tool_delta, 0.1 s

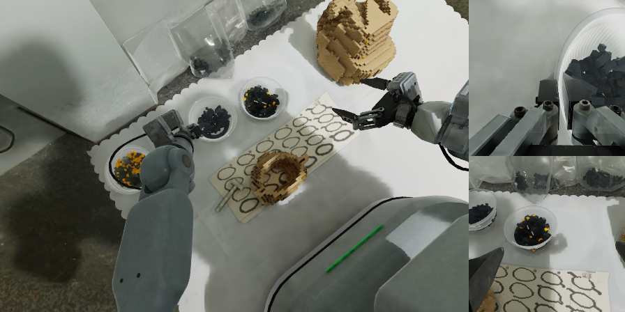R 261 542 273, -58 57 58, 71 0 71, 101. L -127 720 261, 1 80 60, 87 -30 39, 5. Camera 790, 0 97 23, 100 0 0

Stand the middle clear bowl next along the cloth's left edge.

L499499500500500500495
